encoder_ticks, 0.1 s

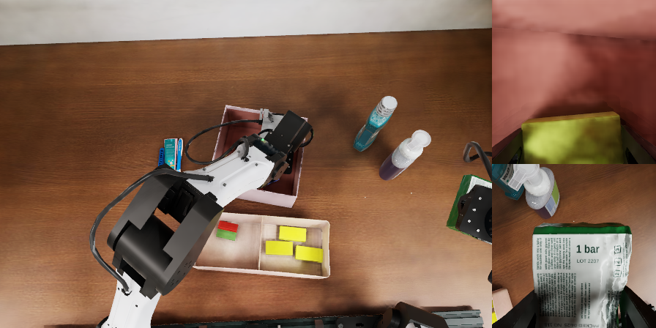R joints -22 54 71 -78 1 2, 184 -332 275, 42 -19 -89, -42 -91 0, 49. L joints -42 126 82 -23 -16 -30, 397 -40 17, 45 -6 -89, -14 -99 -1, 59. Camera 65 22 794, 37 -1 -93, -4 -100 -1
1793,2658,2850,1165,2064,2076,49,1574,3480,2986,1783,1870,1710,59

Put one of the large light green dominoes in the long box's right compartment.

1793,2658,2850,1165,2064,2076,36,1574,3484,2986,1783,1873,1709,43
